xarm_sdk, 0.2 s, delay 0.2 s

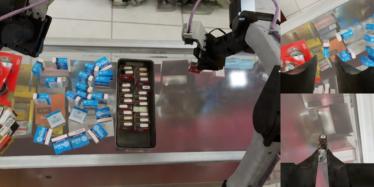R 409 -292 41, 11 51 -85, 97 -25 -2, 15. L 411 164 130, 49 -23 -84, -42 -91 0, 30. Camera -4 12 853, 36 -14 -92, -5 -99 13
right.set_servo_cartesian([408.8, -292.0, 41.0, -178.5, -31.6, 74.8])
right.set_gripper_position(144)
left.set_servo_cartesian([411.2, 164.5, 130.4, 179.9, -32.9, -24.8])
left.set_gripper_position(296)

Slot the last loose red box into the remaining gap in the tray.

right.set_servo_cartesian([424.3, -292.1, 84.7, -183.1, -32.4, 77.4])
right.set_gripper_position(0)
left.set_gripper_position(301)
